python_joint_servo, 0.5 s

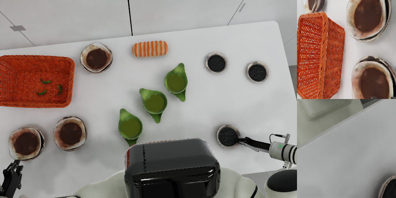R joints 24 68 -44 66 -111 -61 -100, 123 -332 21, 30 53 -79, 40 68 61, 5. L joints 40 -56 -30 -89 -58 -43 -90, 115 445 116, 73 0 -68, -68 -1 -73, 22. Camera 98 12 1032, 21 -2 -98, -10 -99 0
right.servo_j([0.412, 1.188, -0.769, 1.160, -1.935, -1.067, -1.752])
right.gripper.move(0.005)
left.servo_j([0.700, -0.981, -0.529, -1.557, -1.013, -0.751, -1.571])
left.gripper.move(0.022)

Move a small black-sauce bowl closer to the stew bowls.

right.servo_j([0.496, 1.034, -0.724, 1.622, -1.823, -0.908, -2.072])
right.gripper.move(0.000)
